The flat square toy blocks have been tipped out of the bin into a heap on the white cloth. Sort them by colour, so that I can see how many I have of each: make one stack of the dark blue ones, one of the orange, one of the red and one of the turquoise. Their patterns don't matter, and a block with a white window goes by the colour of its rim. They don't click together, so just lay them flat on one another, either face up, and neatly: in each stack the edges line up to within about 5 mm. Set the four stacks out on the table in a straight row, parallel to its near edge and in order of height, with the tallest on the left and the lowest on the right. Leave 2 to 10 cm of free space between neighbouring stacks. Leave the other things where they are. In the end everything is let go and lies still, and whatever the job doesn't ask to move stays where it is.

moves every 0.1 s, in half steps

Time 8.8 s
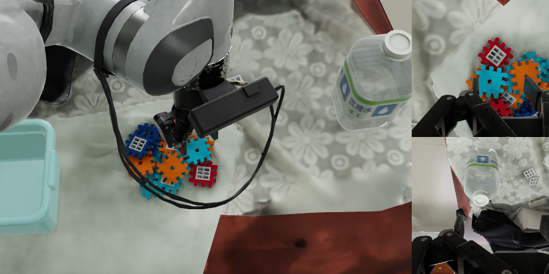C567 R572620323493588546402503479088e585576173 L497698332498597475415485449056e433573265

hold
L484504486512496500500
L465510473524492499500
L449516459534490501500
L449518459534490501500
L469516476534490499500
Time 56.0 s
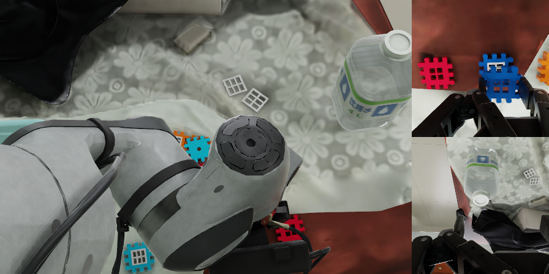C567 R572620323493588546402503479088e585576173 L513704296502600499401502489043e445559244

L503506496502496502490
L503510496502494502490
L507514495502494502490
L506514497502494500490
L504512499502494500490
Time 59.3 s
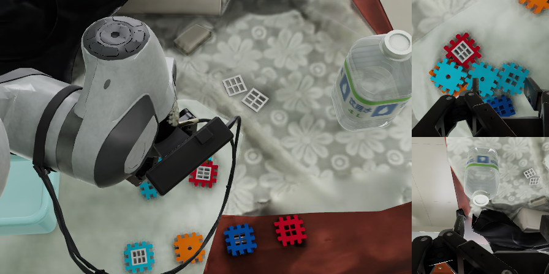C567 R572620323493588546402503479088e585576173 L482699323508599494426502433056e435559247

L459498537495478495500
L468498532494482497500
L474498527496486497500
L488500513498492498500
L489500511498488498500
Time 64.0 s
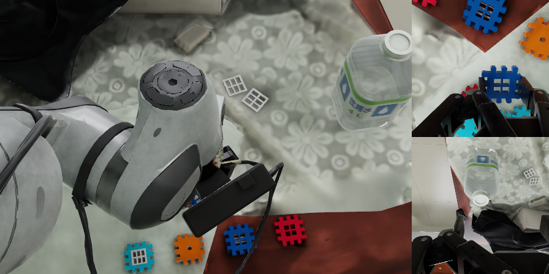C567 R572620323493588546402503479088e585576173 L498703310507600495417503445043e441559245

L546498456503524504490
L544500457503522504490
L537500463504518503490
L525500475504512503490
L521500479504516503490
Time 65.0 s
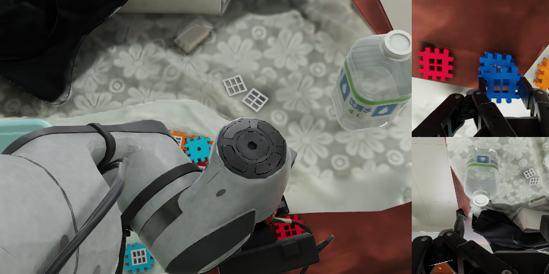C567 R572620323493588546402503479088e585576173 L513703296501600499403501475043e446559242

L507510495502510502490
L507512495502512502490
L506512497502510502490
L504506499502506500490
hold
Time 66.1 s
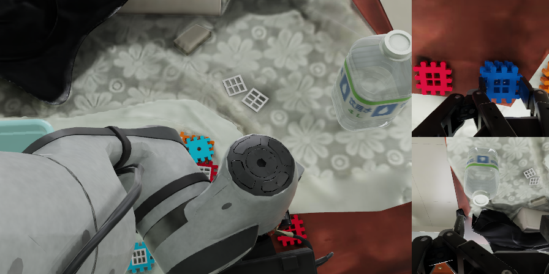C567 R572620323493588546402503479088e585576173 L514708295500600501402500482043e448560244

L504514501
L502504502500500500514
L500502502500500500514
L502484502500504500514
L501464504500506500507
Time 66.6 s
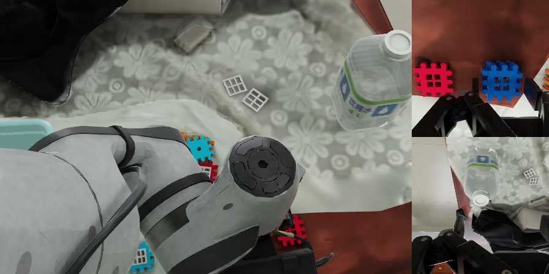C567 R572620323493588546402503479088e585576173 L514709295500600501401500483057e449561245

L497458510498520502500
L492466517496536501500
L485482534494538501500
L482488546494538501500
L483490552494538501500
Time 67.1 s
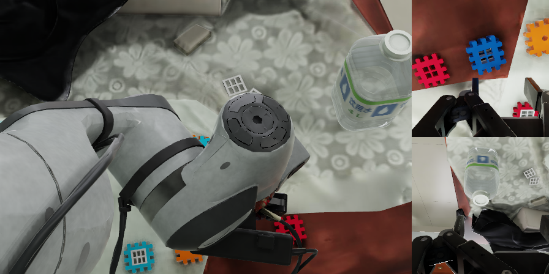C567 R572620323493588546402503479088e585576173 L510701303498600499401498516056e445559244

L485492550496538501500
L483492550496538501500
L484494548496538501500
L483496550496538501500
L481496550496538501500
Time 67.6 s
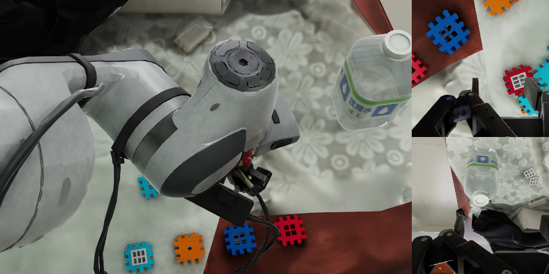C567 R572620323493588546402503479088e585576173 L505699317495600498414497551056e442562250

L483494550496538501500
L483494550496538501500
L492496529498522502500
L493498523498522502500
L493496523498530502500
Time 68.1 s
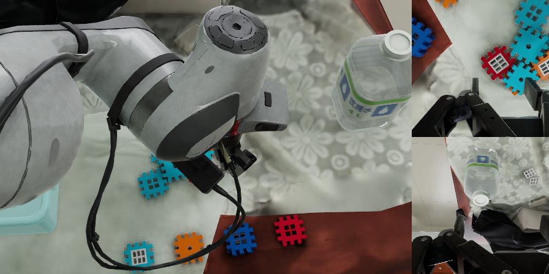C567 R572620323493588546402503479088e585576173 L502698326493600497432497573056e440565255

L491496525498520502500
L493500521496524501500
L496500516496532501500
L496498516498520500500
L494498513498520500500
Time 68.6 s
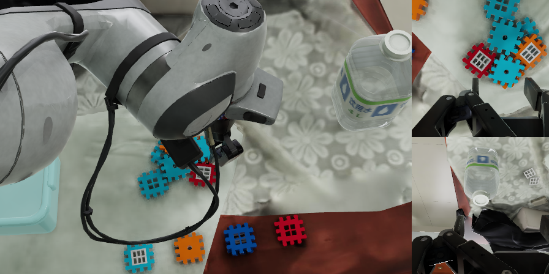C567 R572620323493588546402503479088e585576173 L500698331491600497450498586056e439567258

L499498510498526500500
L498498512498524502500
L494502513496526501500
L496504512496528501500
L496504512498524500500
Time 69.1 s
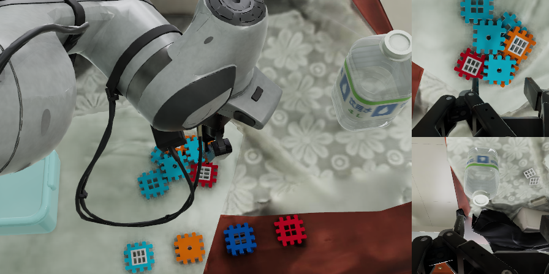C567 R572620323493588546402503479088e585576173 L498698334489599498472499596056e439569260

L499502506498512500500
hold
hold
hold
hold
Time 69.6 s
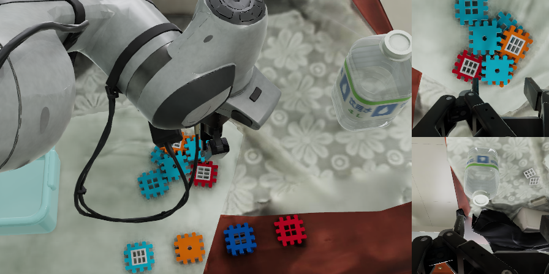C567 R572620323493588546402503479088e585576173 L498698335489599498476499597056e438569261

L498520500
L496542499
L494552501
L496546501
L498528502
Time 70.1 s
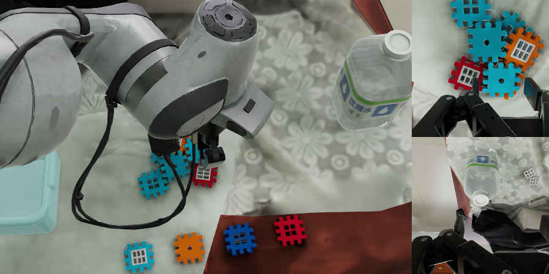C567 R572620323493588546402503479088e585576173 L497708334489599497476501597056e439573265

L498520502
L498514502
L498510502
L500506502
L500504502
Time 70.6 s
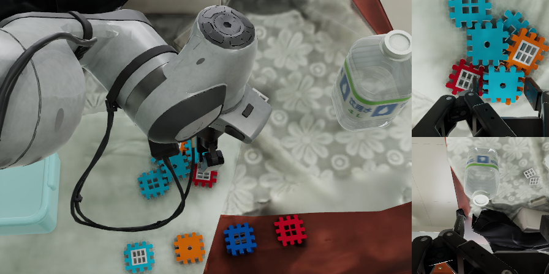C567 R572620323493588546402503479088e585576173 L497710334489599497476501597056e439574266

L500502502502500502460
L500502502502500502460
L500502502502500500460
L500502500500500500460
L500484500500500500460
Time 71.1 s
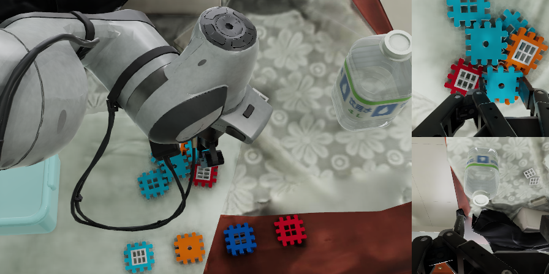C567 R572620323493588546402503479088e585576173 L497711335489599497475500597043e439575266

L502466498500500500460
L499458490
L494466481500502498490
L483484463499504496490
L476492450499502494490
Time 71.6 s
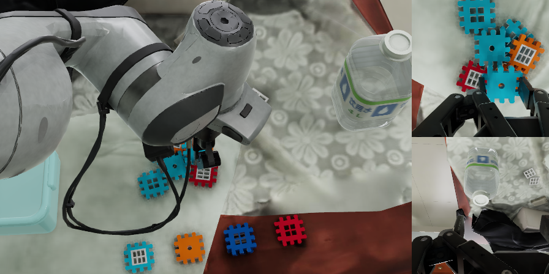C567 R572620323493588546402503479088e585576173 L495703330490599498477500597043e437568260

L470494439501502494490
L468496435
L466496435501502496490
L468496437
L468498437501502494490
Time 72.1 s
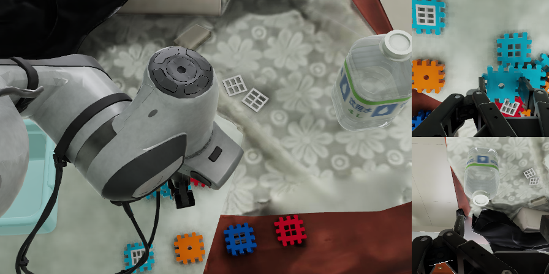C567 R572620323493588546402503479088e585576173 L487703314493600498478500598043e434560248

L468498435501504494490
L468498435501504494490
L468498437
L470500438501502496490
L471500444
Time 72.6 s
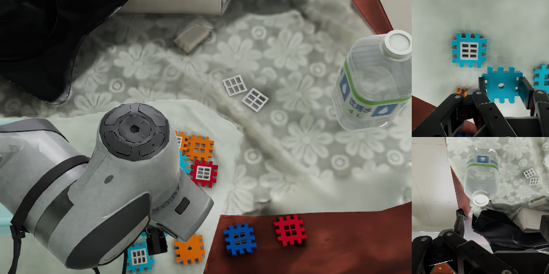C567 R572620323493588546402503479088e585576173 L478703298496600499481501598043e434553235

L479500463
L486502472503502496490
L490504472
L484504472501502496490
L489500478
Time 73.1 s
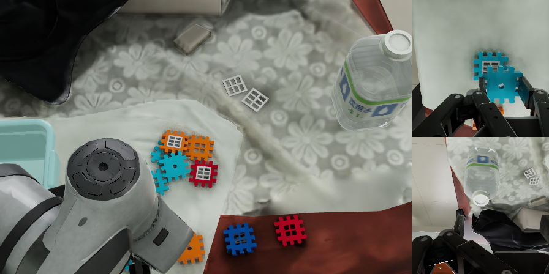C567 R572620323493588546402503479088e585576173 L474704291499600499482500598043e435551228

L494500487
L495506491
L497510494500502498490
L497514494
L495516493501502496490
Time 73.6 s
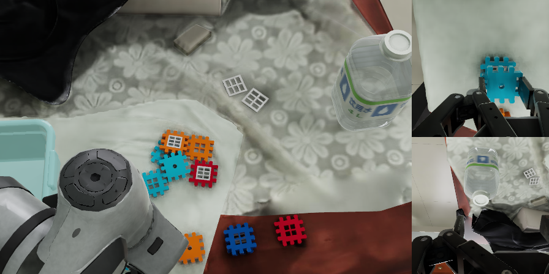C567 R572620323493588546402503479088e585576173 L473705288500600499483501599043e435551228

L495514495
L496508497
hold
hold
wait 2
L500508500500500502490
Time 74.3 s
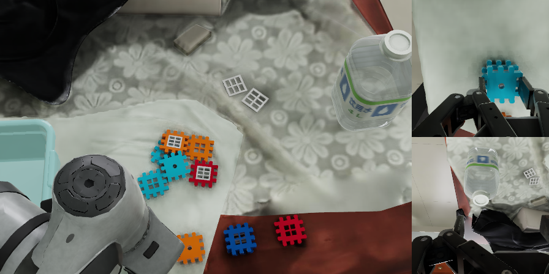C567 R572620323493588546402503479088e585576173 L473707288501600499484501599043e434551230

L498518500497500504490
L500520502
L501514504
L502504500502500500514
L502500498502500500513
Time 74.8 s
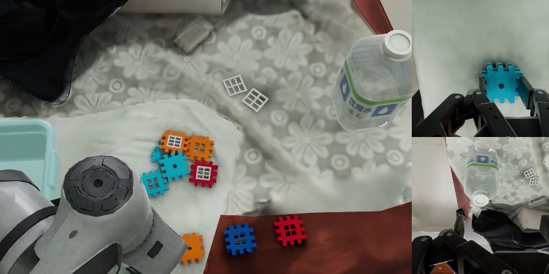C567 R572620323493588546402503479088e585576173 L473710288499600499484501599046e433553234

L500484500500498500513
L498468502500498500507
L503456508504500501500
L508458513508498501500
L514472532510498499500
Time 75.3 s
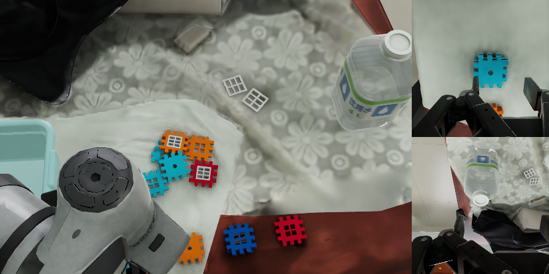C567 R572620323493588546402503479088e585576173 L474702291499600503482497598056e435550226

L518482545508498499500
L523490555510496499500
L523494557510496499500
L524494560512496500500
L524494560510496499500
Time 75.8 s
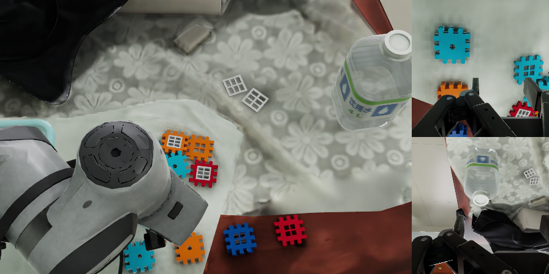C567 R572620323493588546402503479088e585576173 L480699306500599513479487597056e434552232

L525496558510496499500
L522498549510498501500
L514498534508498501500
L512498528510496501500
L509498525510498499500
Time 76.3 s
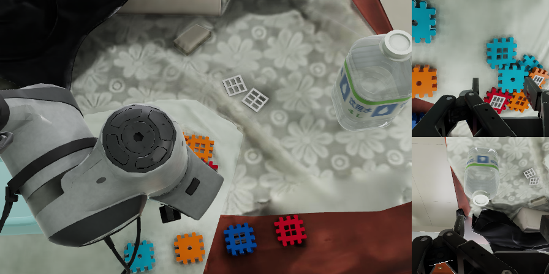C567 R572620323493588546402503479088e585576173 L484698317499598522476478595056e433555239

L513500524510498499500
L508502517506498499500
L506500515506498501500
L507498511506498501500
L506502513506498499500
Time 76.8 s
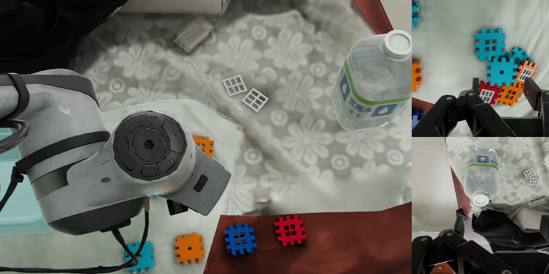C567 R572620323493588546402503479088e585576173 L486698321499596528474473593056e434556242

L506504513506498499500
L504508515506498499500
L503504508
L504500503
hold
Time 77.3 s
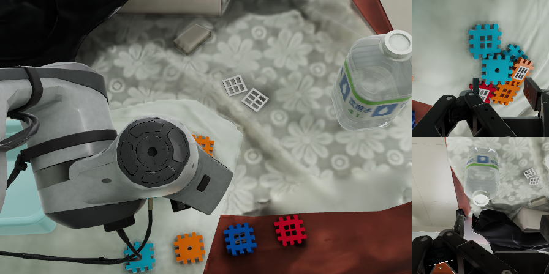C567 R572620323493588546402503479088e585576173 L487699323499595531473470591056e435557244

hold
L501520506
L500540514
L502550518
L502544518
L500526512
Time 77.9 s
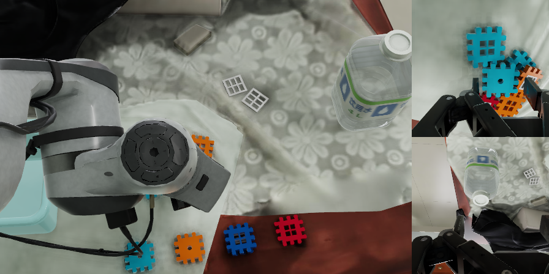C567 R572620323493588546402503479088e585576173 L486708326499595531473470592056e436562252

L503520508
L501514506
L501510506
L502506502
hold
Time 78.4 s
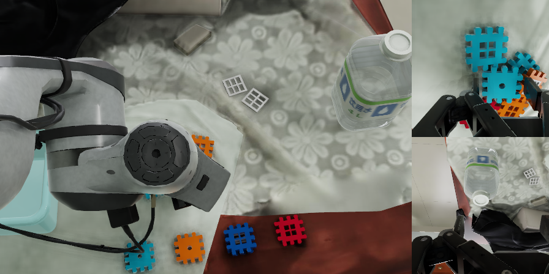C567 R572620323493588546402503479088e585576173 L486711327499595531473470591056e437564255

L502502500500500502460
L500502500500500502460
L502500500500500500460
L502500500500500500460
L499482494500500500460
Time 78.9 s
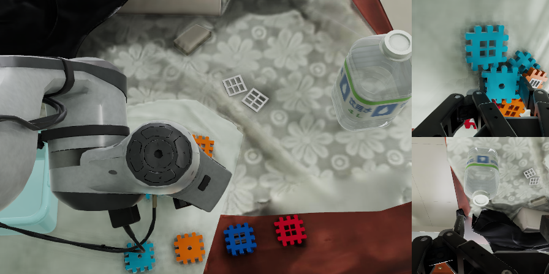C567 R572620323493588546402503479088e585576173 L487711327499595531473470591043e437564255

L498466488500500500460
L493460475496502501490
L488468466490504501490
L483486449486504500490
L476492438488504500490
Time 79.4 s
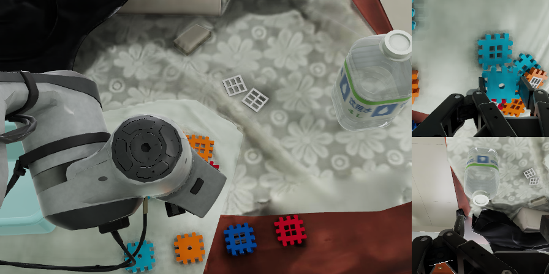C567 R572620323493588546402503479088e585576173 L484704319499597525475476594043e434558246

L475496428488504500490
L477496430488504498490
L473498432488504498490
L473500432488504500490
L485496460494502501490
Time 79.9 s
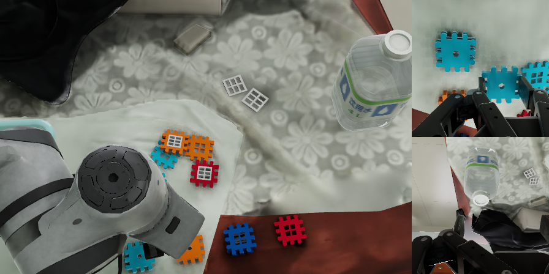C567 R572620323493588546402503479088e585576173 L478704303500599515478485596043e433553236

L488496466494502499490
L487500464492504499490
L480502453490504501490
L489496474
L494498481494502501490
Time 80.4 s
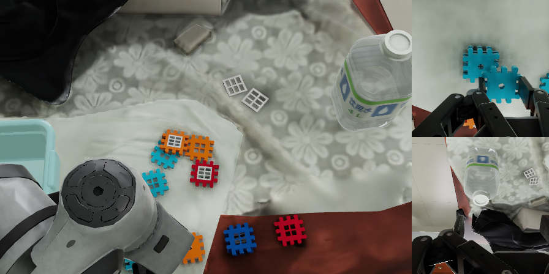C567 R572620323493588546402503479088e585576173 L475704294500600509480491598043e434551228

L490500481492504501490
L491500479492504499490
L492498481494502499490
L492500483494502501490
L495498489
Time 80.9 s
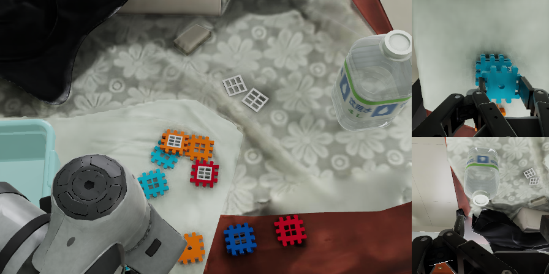C567 R572620323493588546402503479088e585576173 L474704290501600503482497598043e435551226

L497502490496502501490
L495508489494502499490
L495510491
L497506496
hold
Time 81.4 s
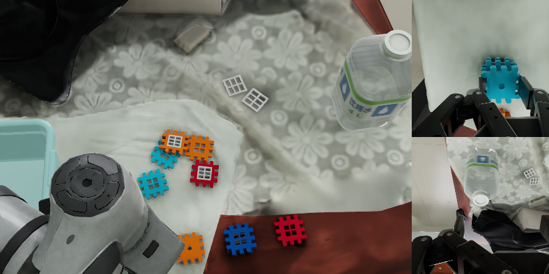C567 R572620323493588546402503479088e585576173 L473705288501600500483500599043e435551227

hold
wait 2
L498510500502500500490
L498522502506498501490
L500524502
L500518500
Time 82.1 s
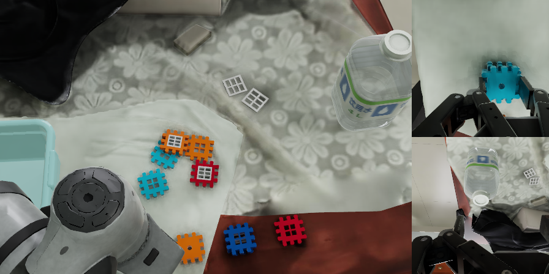C567 R572620323493588546402503479088e585576173 L473709288501600503482497598043e433552232

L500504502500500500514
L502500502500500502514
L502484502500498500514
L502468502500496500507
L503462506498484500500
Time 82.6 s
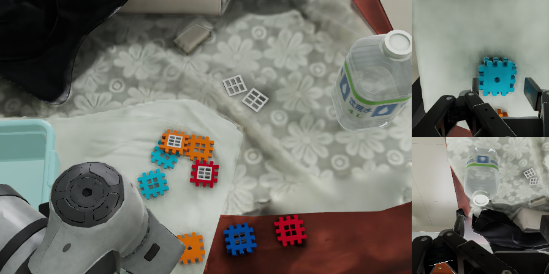C567 R572620323493588546402503479088e585576173 L473705289501600503479497598056e435551228

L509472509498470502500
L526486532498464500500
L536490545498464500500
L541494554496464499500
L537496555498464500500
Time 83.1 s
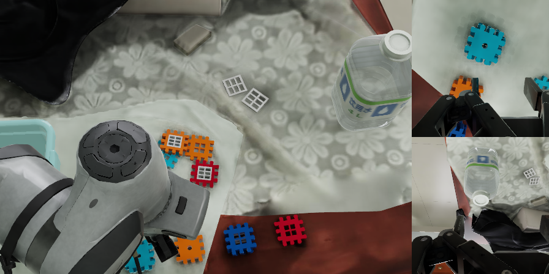C567 R572620323493588546402503479088e585576173 L480701297501600502451498587056e434552230

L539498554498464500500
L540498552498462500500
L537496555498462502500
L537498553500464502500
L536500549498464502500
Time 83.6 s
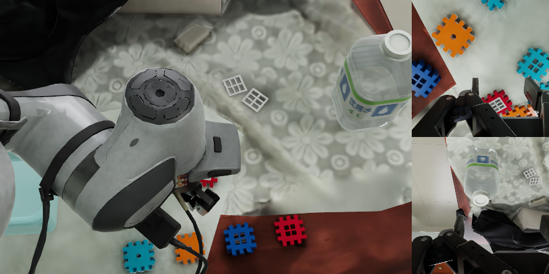C567 R572620323493588546402503479088e585576173 L491700312501600502422500562056e434557243

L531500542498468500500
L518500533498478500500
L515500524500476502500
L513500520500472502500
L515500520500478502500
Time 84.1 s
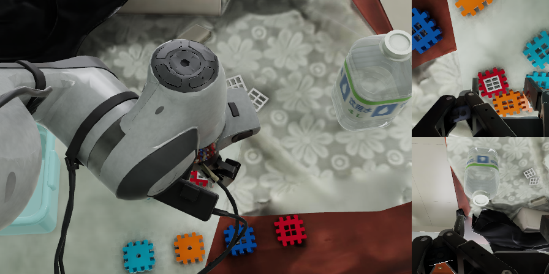C567 R572620323493588546402503479088e585576173 L496700319501600501409500541056e436560249

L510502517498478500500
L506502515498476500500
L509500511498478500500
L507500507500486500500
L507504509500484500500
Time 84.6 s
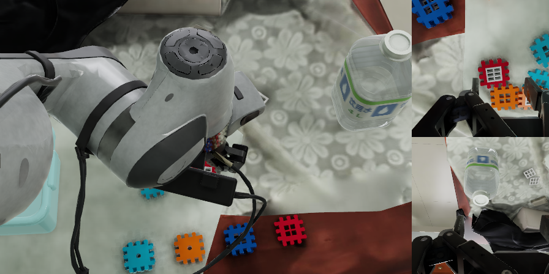C567 R572620323493588546402503479088e585576173 L498699322501600501403501524056e438562251

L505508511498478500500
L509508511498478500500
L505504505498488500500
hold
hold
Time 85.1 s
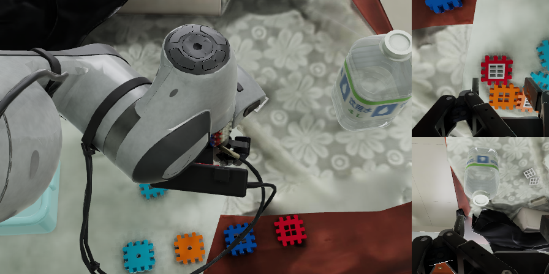C567 R572620323493588546402503479088e585576173 L499700324501600501401501512056e439563252

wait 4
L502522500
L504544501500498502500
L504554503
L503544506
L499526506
